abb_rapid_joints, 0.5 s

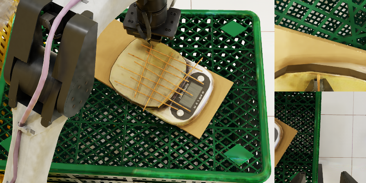R joints -1 75 86 -78 0 -2, 275 -233 289, 40 -1 -92, 2 -100 2, 28. L joints -29 135 112 -68 0 -13, 397 15 56, -1 0 -100, -27 -96 0, 2. Camera -1 -7 737, 38 7 -92, 3 -100 -6
T_ROB_R: MoveAbsJ [-0.6,74.8,86.5,-78.2,0.2,-1.6], vmax, fine, tool0;
T_ROB_R: g_MoveTo 28.0;
T_ROB_L: MoveAbsJ [-28.8,134.7,111.9,-68.0,0.0,-13.0], vmax, fine, tool0;
T_ROB_L: g_MoveTo 1.6;

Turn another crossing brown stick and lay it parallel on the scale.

T_ROB_R: MoveAbsJ [29.6,88.1,79.8,-73.9,8.3,43.8], vmax, fine, tool0;
T_ROB_R: g_MoveTo 21.9;
T_ROB_L: MoveAbsJ [-18.2,131.9,115.6,-74.1,-0.5,-4.8], vmax, fine, tool0;
T_ROB_L: g_MoveTo 1.0;
